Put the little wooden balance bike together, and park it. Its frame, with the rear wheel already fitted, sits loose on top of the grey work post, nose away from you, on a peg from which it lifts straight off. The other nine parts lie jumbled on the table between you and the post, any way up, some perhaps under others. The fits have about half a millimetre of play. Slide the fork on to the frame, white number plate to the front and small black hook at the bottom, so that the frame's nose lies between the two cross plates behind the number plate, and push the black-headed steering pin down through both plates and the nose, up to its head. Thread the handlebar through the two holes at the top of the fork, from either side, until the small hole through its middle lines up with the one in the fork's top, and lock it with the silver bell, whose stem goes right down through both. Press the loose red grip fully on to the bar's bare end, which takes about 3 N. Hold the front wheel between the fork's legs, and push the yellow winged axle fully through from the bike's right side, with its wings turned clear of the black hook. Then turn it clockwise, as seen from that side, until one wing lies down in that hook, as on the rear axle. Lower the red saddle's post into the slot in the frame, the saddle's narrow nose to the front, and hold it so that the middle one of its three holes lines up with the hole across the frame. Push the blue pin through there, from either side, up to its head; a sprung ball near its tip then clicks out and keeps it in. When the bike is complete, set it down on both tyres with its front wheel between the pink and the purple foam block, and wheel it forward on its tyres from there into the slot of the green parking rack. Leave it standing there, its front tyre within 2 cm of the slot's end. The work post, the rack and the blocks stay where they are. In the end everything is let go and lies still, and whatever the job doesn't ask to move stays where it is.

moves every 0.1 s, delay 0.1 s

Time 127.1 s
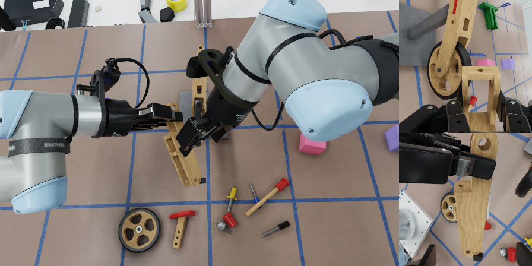C566 R490632299457586474569550551088 L479636320576560527564424489037

R495509497500500500469
R493512495499500500469
R491514494
R492512495499500500480
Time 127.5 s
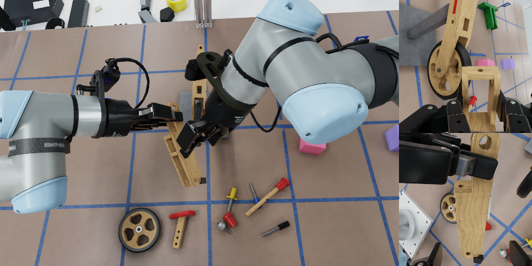C566 R489634298457586474569551551061 L479636320576560527564424489037

R493512495
R493511495
R494511496
R494511496
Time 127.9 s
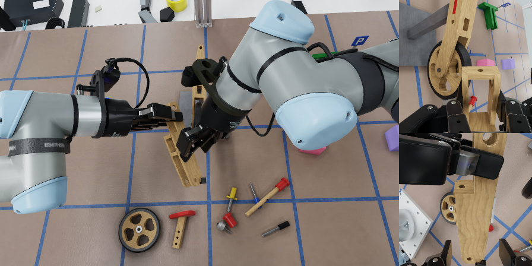C566 R487637297457586473569551551057 L479636320576559527564424489037

R494510496
R495509497
R495508497
R496506498
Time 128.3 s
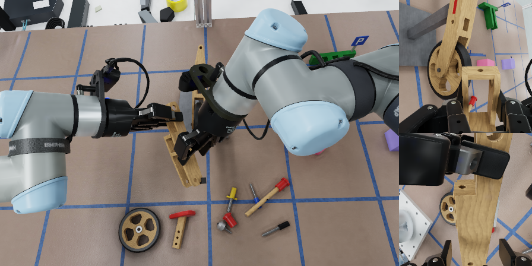C566 R486639296457586473569551551057 L479636320576560527564424489037

R497506498
R497505498
R497505498
R497505498
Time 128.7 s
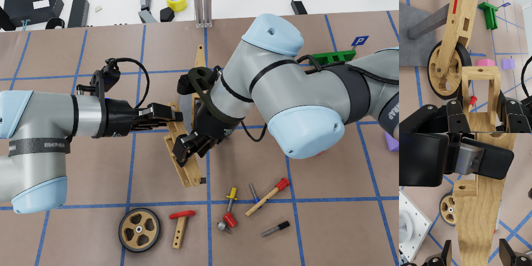C566 R485640296457586473569551551057 L479636320576560527564424489037

R498505498
R498505498
R498504498
R498504499
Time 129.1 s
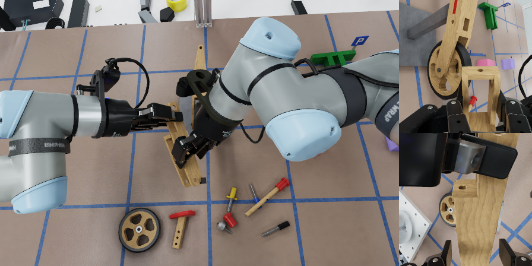C566 R485642296457586473569551551057 L479636320576560527564424489037

R498503499
R498503499
R498503499
R498504499
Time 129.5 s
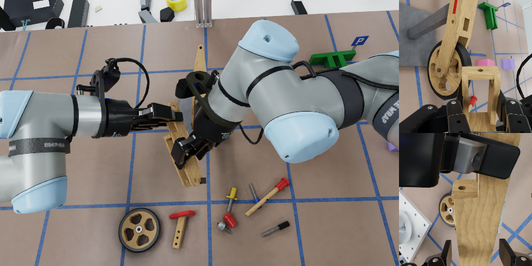C566 R484642295457586473569551551057 L479636320576560527564424489037

R498504499
R498504498
R498504498
R499503498
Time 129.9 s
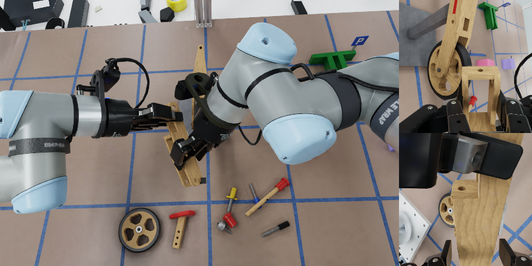C566 R484643295457586473569551551057 L479636320576560527564424489037

R499502499500500500460
R499501499500500500460
R500500500500500500460
hold
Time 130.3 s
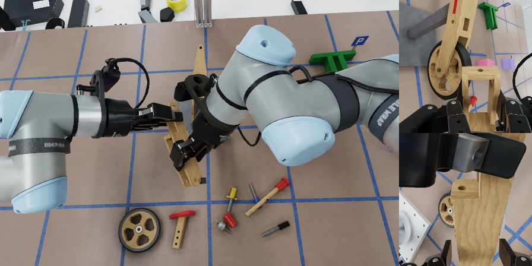C566 R483644295457586473569551551045 L479636320576560527564424489037

R500500500500500500460
R500500500500500500461
R500500500500500500461
R500500500500500500461
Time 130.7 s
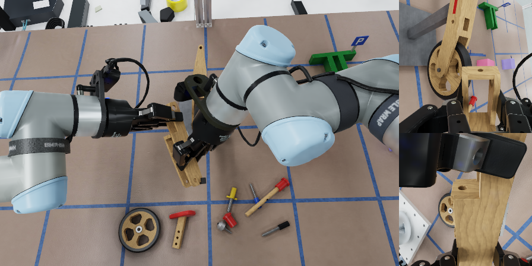C566 R483644295457586473569551551039 L479636320576560527564424489037

hold
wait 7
L500500500500500500521
L500500500500500500521
L500500500500500500521
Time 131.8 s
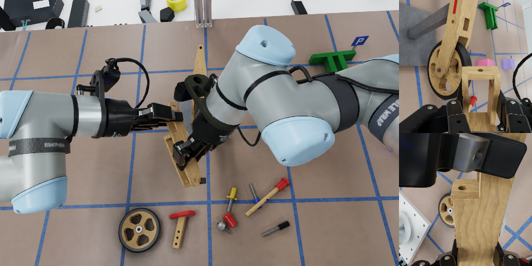C566 R483644295457586473569551551039 L479636320576560527564424489037

L500500500500500500521
L500500500500500500517
hold
L495496498
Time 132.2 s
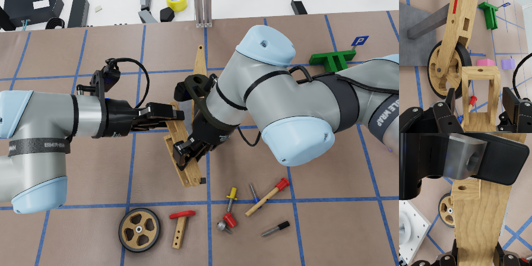C566 R483644295457586473569551551039 L479636319576560527564424489058

L491493497
L477482492
L464471488
L467473489
L475479492
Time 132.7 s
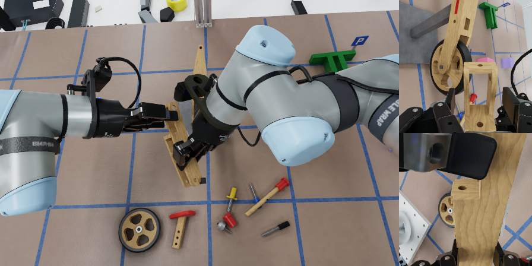C566 R483644295457586473569551551039 L473632317576560527564424489058

L485487495
L492493498
L496496499
L498497500
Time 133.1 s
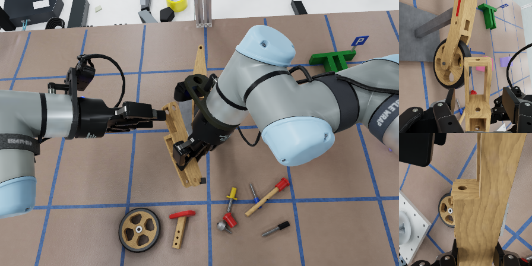C566 R483644295457586473569551551039 L470629316576560527564424489058

L499498500
hold
hold
hold
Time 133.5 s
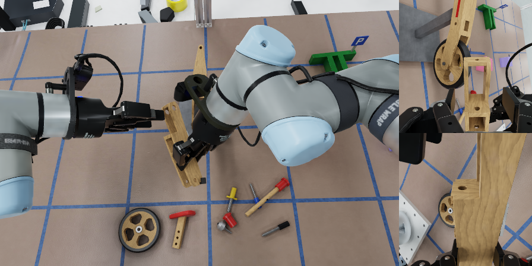C566 R483644295457586473569551551039 L469629316576559527564424489058

hold
R501499503
R503495512502498503490
R506490525505496507490
R510483542509493511490
R516476558513491515490
R523470572517488519490
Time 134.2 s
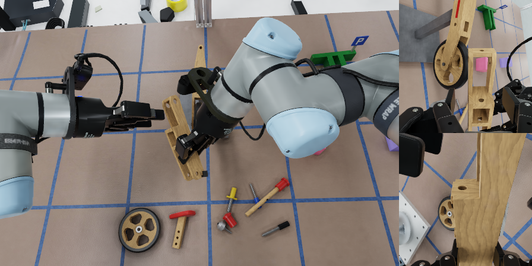C566 R485641301452585475564552556039 L470629316576559527564424489058

R531464583522487521490
R538460590525486522490
R546457594529486521490
R552456594531487520490
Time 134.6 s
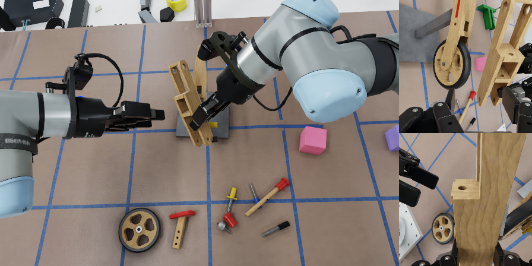C566 R492633321440579484548551572039 L470629316576559527564424489058

R556456590532488518490
R557458583531489516490
R554462572529491513490
R548468559525493510490
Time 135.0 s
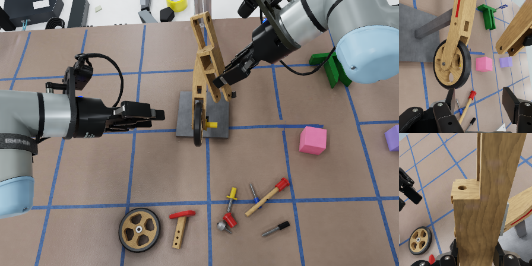C566 R505623342430571497533536587039 L470629316576560527564424489058

R537476543519495507490
R525484528512497505490
R514490516507498503490
R507494509504499502490
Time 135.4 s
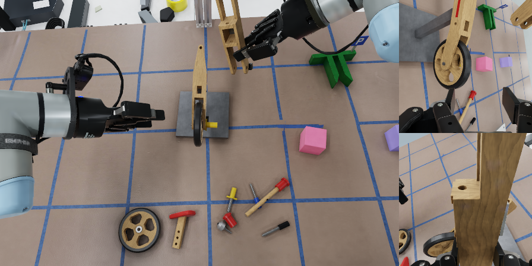C566 R514618352426567504528525593039 L470629316576560527564424489058

R503497504
R502498502
R501498501
hold
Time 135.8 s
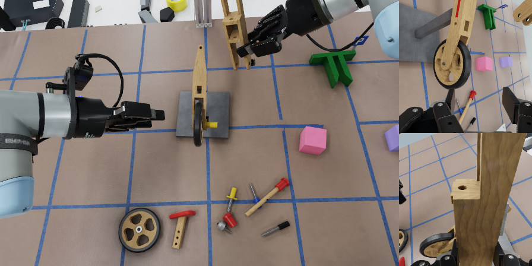C566 R514617353425566505527523593039 L470629316576560527564424489058

hold
R499500503
R497503510503499500490
R495508520507498501490
R491514532511497502490
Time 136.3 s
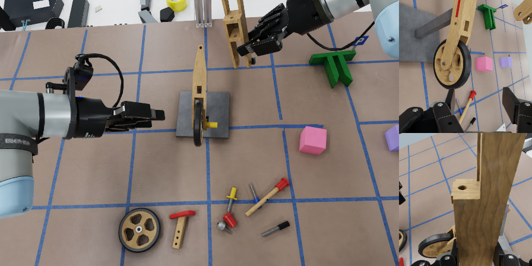C566 R514617355425566506527522594039 L470629316576560527564424489058

R487520543516495503490
R483525552521494504490
R479529558525493505490
R475533561528492506490
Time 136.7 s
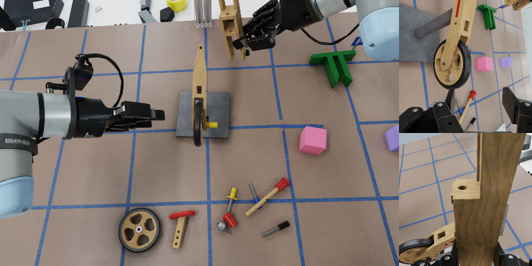C566 R511622366423562512523509597039 L470629316576560527564424489058

R472535560530491507490
R470538557531490507490
R469539550532489507490
R469540543532489506490
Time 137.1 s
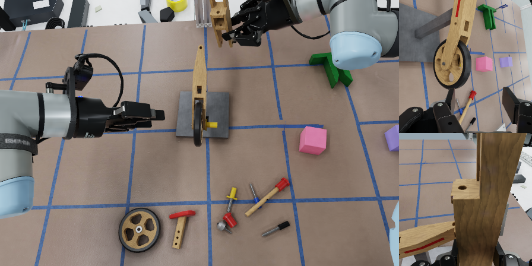C566 R505630380418554521515485598039 L470629316576560527564424489058

R470539534531489506490
R471538526530490505490
R473536518527491505490
R476532512523492504490
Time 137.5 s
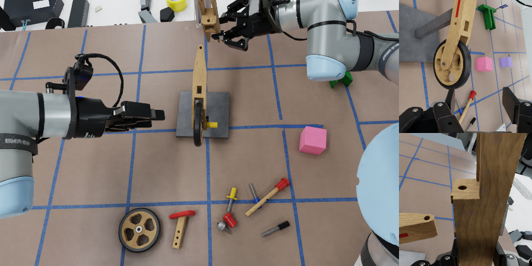C566 R498639389414543526508461592039 L470629316576560527564424489058

R480527507519493503490
R485520504514495502490
R490513502509497501490
R494508500505498501490
